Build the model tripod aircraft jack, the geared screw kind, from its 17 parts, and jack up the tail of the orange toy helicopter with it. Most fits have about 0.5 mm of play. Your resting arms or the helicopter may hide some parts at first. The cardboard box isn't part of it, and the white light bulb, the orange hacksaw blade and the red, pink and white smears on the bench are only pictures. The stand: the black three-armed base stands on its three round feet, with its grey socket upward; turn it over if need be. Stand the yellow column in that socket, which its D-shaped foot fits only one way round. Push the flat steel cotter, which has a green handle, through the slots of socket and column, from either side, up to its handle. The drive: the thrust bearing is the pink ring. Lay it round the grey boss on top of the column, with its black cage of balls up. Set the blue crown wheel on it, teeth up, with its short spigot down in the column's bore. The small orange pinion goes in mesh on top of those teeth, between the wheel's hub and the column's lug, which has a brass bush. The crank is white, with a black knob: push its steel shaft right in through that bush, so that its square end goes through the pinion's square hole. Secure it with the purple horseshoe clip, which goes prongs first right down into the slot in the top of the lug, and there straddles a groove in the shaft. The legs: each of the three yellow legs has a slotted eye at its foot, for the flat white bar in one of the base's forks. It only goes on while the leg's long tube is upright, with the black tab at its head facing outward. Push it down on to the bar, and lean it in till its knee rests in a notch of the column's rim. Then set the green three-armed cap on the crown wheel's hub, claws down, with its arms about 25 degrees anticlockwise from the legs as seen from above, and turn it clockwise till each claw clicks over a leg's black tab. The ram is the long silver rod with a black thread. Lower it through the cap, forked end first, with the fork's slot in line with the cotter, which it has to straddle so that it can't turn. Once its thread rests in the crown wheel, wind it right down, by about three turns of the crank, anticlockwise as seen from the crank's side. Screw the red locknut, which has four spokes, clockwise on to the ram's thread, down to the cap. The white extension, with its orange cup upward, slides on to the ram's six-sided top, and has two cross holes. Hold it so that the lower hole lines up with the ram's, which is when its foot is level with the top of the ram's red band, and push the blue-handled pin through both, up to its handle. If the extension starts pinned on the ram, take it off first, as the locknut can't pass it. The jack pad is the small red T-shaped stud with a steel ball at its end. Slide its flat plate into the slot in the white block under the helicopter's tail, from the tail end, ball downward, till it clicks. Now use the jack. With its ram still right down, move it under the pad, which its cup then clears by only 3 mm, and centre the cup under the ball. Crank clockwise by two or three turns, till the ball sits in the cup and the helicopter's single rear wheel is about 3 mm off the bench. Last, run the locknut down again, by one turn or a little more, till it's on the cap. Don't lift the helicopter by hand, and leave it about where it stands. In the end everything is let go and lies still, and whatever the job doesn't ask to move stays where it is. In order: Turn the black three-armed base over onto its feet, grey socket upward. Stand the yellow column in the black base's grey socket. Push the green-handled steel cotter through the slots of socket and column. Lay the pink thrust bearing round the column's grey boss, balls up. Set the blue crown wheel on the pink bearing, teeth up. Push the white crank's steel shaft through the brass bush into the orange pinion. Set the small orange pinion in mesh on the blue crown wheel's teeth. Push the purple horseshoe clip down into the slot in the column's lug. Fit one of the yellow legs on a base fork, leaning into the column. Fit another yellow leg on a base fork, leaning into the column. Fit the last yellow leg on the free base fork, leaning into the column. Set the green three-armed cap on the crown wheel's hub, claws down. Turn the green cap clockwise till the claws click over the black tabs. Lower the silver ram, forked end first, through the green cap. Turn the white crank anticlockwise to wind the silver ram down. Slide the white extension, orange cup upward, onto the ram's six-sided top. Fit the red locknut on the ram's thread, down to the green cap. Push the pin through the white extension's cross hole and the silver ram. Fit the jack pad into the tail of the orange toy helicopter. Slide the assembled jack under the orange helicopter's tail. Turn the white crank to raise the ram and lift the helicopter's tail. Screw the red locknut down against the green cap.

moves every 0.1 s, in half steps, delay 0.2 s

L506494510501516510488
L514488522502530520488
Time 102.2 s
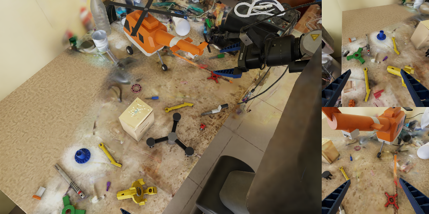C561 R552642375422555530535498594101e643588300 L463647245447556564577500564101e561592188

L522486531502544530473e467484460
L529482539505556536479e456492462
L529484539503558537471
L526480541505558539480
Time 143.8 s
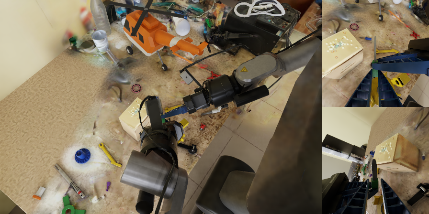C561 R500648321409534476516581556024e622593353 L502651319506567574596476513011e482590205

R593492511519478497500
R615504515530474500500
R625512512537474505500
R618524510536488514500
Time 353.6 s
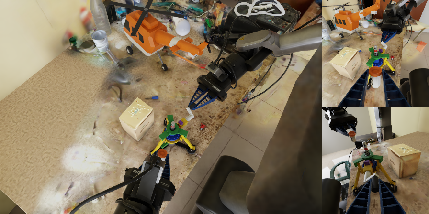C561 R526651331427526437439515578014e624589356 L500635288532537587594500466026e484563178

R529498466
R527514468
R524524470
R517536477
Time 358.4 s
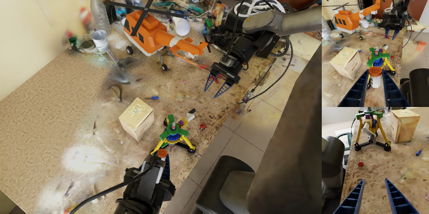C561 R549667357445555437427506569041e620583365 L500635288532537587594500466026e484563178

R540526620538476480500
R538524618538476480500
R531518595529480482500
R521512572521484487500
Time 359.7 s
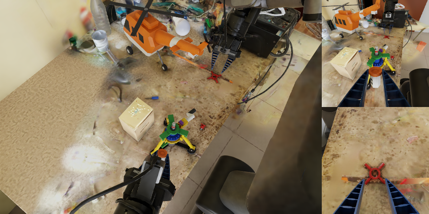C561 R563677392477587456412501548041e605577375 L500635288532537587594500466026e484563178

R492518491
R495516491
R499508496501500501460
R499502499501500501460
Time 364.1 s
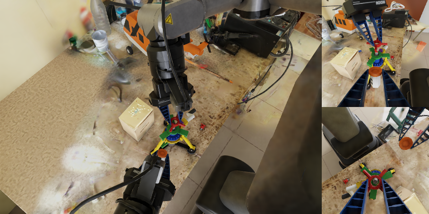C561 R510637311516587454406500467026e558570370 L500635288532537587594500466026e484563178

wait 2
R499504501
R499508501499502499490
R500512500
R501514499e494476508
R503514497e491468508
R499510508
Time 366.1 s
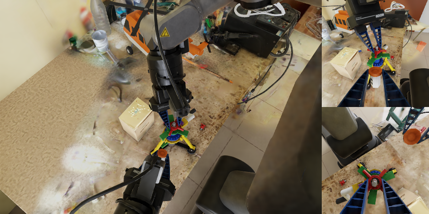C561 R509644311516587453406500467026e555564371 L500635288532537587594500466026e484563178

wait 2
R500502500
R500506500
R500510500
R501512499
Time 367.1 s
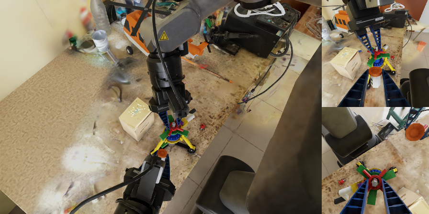C561 R509646311516587453406500467027e554564370 L500635288532537587594500466026e484563178

hold
hold
hold
hold
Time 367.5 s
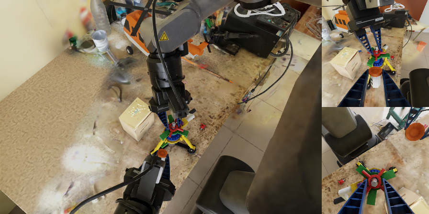C561 R509646311516587453406499467031e555564371 L500635288532537587594500466026e484563178

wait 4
R500502500500516500500
R499504501499532499500
R504504504499556499500
R503504503500574500500
R508502501499576501500
R509500498499576501500
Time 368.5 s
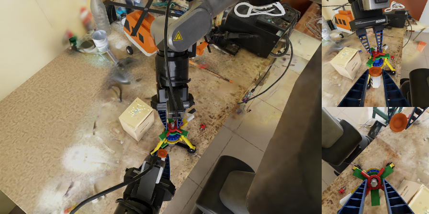C561 R508647311500587451400500499031e562564375 L500635288532537587594500466026e484563178

R510502499500568500500e559514515
R509498495499544501500e542520505
R507498493497544500500
R500498500500536500500
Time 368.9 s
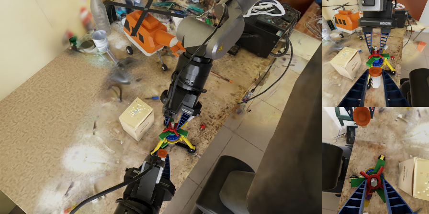C561 R509648312476587457413500549031e574564379 L500635288532537587594500466026e484563178

R506500495499546501500
R501500501500570500500
R507500493497578500500
R503500492499578501500e523602445
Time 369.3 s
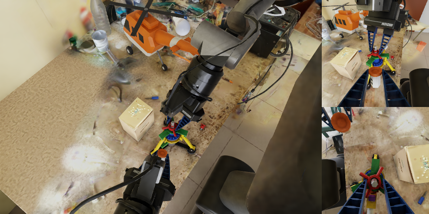C561 R508648312464587466430499571031e578568379 L500635288532537587594500466026e484563178

R503500492499560501500e513590443
R505500490497546500500
R504500496499524499500
R502500496
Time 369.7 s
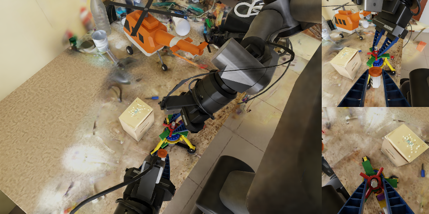C561 R509648312451586489476499597031e583585370 L500635288532537587594500466026e484563178

hold
hold
hold
R508484503
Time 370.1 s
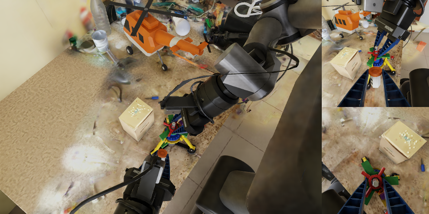C561 R509648311451587493486500599031e582589367 L500635288532537587594500466026e484563178

R518468503
R529456493499488496500
R535452485498476489500
R543474486497456484500
R551500485494442481500
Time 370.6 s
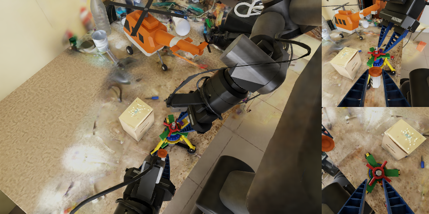C561 R515643310455589489481502598031e583586370 L500635288532537587594500466026e484563178

R579526513492440485500
R599538533492440494500
R617554551492446494500
R614558554489450494500
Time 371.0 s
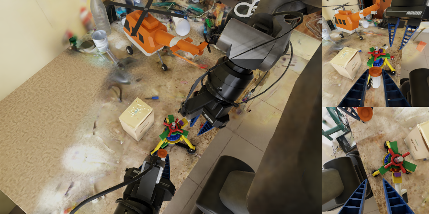C561 R528643308473591469442510580031e588574378 L500635288532537587594500466026e484563178

R567568579487478506500
R523572592483504517500
R511552570491512511500
R475544565491532514500e535512488
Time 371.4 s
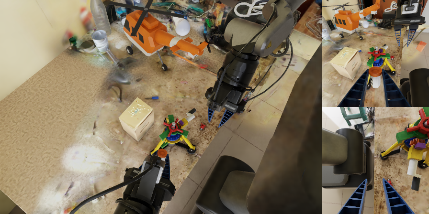C561 R544655319480586453421514559031e605561382 L500635288532537587594500466026e484563178

R433546572483548526500
R423560595483560529500
R422560593483562529500
R418556586486564529500
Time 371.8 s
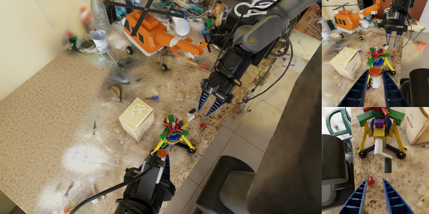C561 R538663331460578452432510573031e612562380 L500635288532537587594500466026e484563178

R414552581487564530500
R402542573494562532500
R395534569501562534500
R412522549505548527500
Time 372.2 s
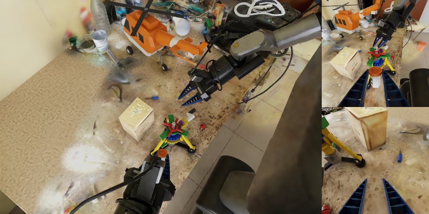C561 R517674351424559473471506596031e618587361 L500635288532537587594500466026e484563178

R434516534503536519500
R465506521502520509500
R487500506500506503500
R500498506
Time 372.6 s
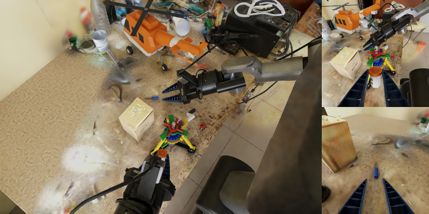C561 R502679360411545499498500600031e612605341 L500635288532537587594500466026e484563178

hold
hold
hold
hold
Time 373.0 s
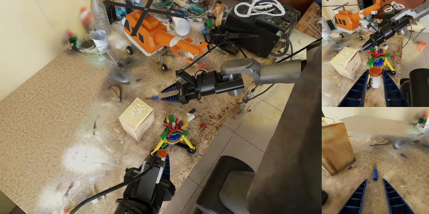C561 R500679361410544501501500600031e611606339 L500635288532537587594500466026e484563178

R484510500
R472522501
R467518499
R473512500
R479508500
R482506500
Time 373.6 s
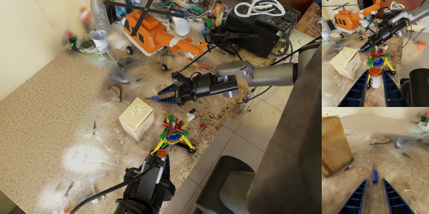C561 R496682361410545501501500600031e605608338 L500635288532537587594500466026e484563178

R489500502500502500469
R494498500499502501469
R497500497499500501483
R499502499500500500491
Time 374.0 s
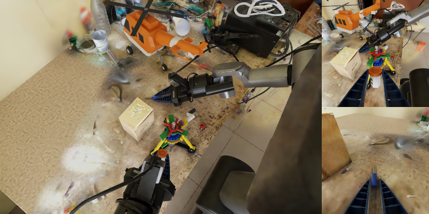C561 R494683361410544501502500600014e602608337 L500635288532537587594500466026e484563178

R500500500500500500491
R500500500500500500491
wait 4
R506484500
R511468498
R542454481515476502491
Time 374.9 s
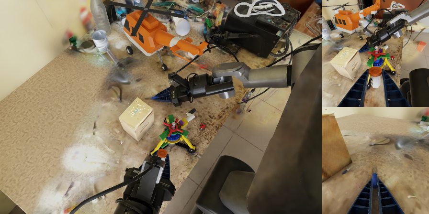C561 R494683361410544501501500600010e602608337 L500635288532537587594500466026e484563178

R569450466528456505491
R589446461529452506491 L505492514507494499490
R589438456528452507491 L510486529514486498490
R581424452512468508491 L519480545523476496490
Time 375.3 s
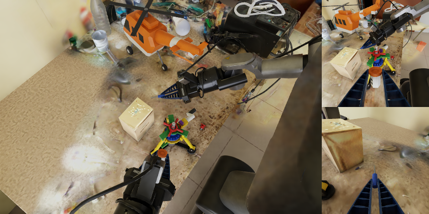C561 R500674358410542491486490598010e613604342 L500635288532537587594500466026e484563178

R568412450497484508491 L521476554527470495490
R560404441485490508491 L524478557530468492490
R558404438480494504491 L522482558532468493490
R541428413477480499491 L521494557530466495490
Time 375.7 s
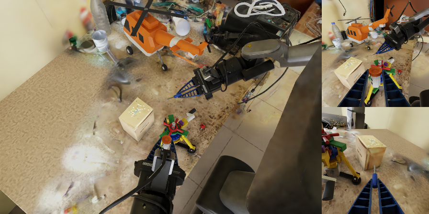C561 R517656347411537473464480591010e630593345 L503631298517520596598504482026e499578176

R526450391475466493491e511474525 L522498558530466495490
R509476404481466493491e483494532 L517504546524472494490
R494492427488470495491 L511506533519480494490
R494502460493482495491 L503506516509490498490
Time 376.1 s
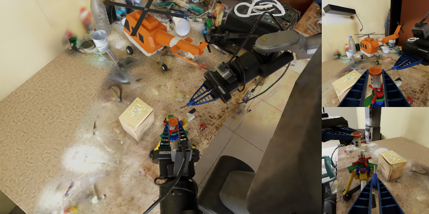C561 R524643329418533454450496586010e637586347 L508629310495498600600502505026e523596182

R495498488 L501504504e522506510
hold
hold
hold
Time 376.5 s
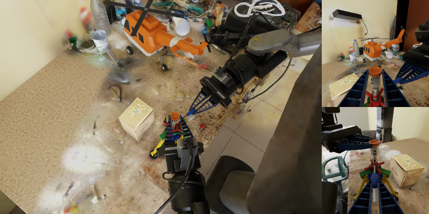C561 R524643322424532444441500581010e634586351 L509629313488493599599500512026e533601187

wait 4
L500504500499502499490
L500506500497504500490
L500508500
L500508500
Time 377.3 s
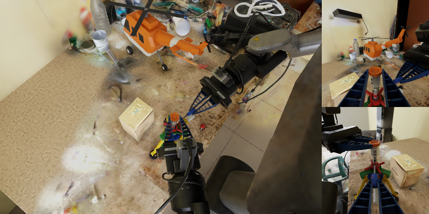C561 R524643322424532444441500581010e634586351 L509630313489493599599499511026e533601187

L500508500
L501504501
L501504501
L501506501
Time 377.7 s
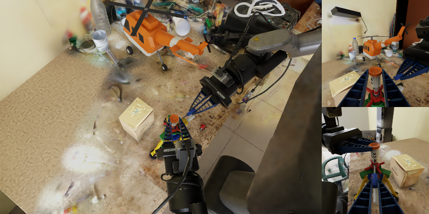C561 R524643322424532444441500581010e634586351 L509631312489494599599500511026e532601187

L501504501
hold
hold
hold
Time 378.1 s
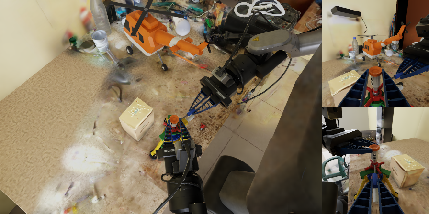C561 R524643322424532444441500581010e634586351 L509633312489494599599500511026e532601188

hold
L501502501
L500506500
L500510500500502500490
L500510500
L500508500
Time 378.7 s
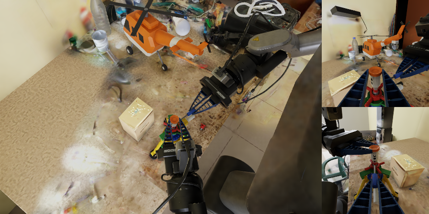C561 R524643322424532444441500581010e634586351 L509633313490494599599500510026e532602188

L500508500
L500508500500502500490
L500508500
L499506499
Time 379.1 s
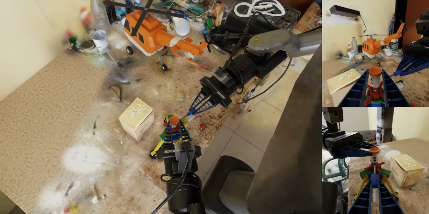C561 R524643322424532444441500581010e634586351 L509635312491494599600500510026e531602189

hold
hold
hold
R496500498500502500491
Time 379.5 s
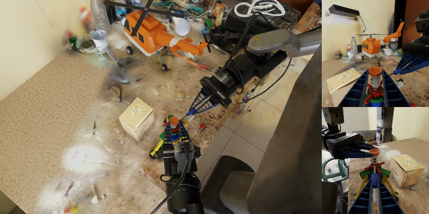C561 R524643322424532444441500581010e634586351 L509636312491494599600500509026e531602189

R492500494
R492500491500502500491
R492500491
R493500493501502499491
R493498493
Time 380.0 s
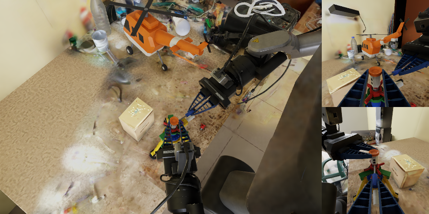C561 R522643321423533445442500581010e633586351 L509636312491494599600500509026e531602189

R495498494
R493500495
R492500494
R492500494
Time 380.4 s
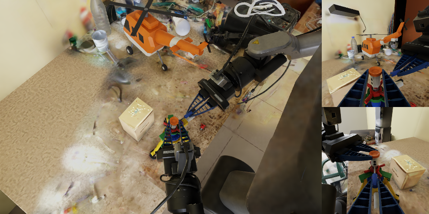C561 R521643320423533446442500582010e633586352 L509636312491494599600500509026e531602189

R492498494
R492498494
R492498494
R492500494
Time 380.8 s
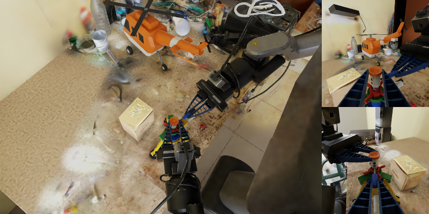C561 R520643319423534446442500582010e632587352 L509636312491494599600500509026e531602189

R492500494
R496500496
hold
hold
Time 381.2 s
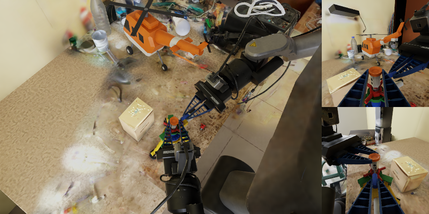C561 R518643318423534446442500582010e631588352 L509636312491494599600500509026e531602189

hold
R496500498 L500500500500500500514
R493500495 L500500500500500500507
R492500494 L500500500500500500505
R492498494
R493500495
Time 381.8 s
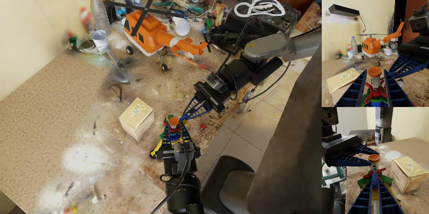C561 R517643317423533446443500582010e631588353 L509636312491494599600500509034e531602189

R493500495
R495500497
R495500497
R493500495
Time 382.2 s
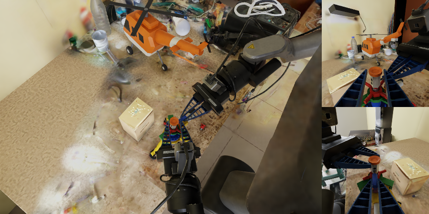C561 R516643316423533446442500582010e630588353 L509636312491494599600500509033e531602189

R492500494
R495500497
R495500497
R495500497
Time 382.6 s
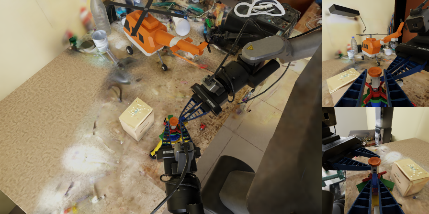C561 R515643315423533446442500582010e629589353 L509636312491494599600500509033e531602189

R493500495
R495500497
hold
hold
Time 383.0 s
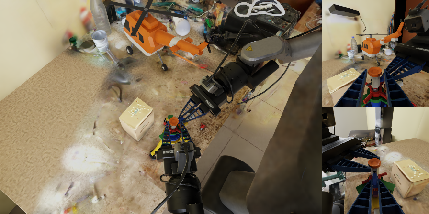C561 R514643315423533446442500582010e628589353 L509636312491494599600500509033e531602189

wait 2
R500500500499500499514 L500492497500500500504
R500500500499500499510 L502484493
R511496509500500500507 L495472491501504501500
R523490517 L487464488503508503500
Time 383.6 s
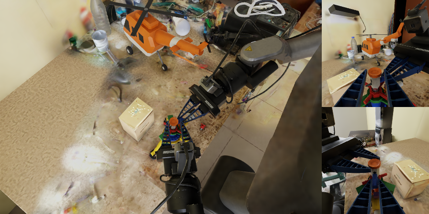C561 R514643314423533446442501582016e628589354 L509635312492494599600500508035e529602189

R553500530503492492505 L450448510508528515500
R576510540507484483505 L417436530514548525500
R591532548510476472511 L425460566512550543500
R596548548509470462508 L456492592505546554500
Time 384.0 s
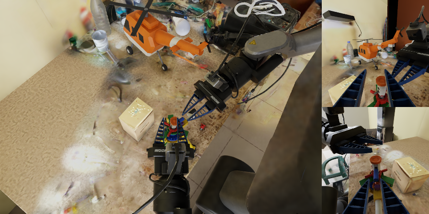C561 R520642318426536443439502579022e630585356 L503627312506490599600505494036e517599189

R585568548510472457505 L495522609502540557500
R571582547510476457500 L507534619501534561500e439504645
R543598534504488459500e447528515 L522544622499534559500
R518608527502498460500e438554499 L515540623499534559500
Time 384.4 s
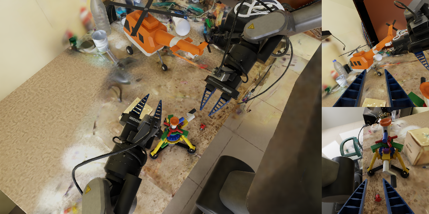C561 R539653327451557434428516567031e627576366 L495627330539496592585541465036e490597211

R502588511499502472500 L512532599500526548500
R495564510498504480500 L510522574502520536500
R497532505501502489500 L508516536500510518500
R499508501 L505502514500504506500
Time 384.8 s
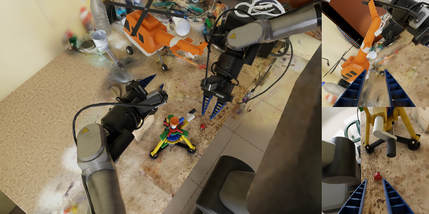C561 R543672332468567434433533566031e617583367 L498635351555514582556567451036e483595238

L503504500
hold
L506502500
L506500500
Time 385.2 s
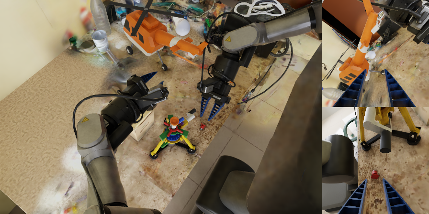C561 R543675332470569434434535567031e614585367 L498636354557517580551570449036e483593244

L506500500
L503502500
hold
hold
L504500502
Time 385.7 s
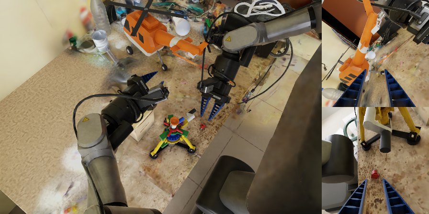C561 R543675332470569434434535567031e614585367 L498636354557517580551569449036e483593244

L504500502
hold
hold
hold
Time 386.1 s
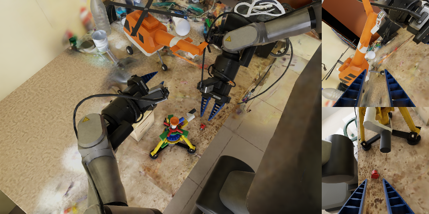C561 R543675332470569434434535567031e614585367 L498636354557517580551570449036e483593244

R498516491486514491500
R497530481474526480500
R494530481481522485500
R491520484491510492500
R491512487497504497500
R492510488
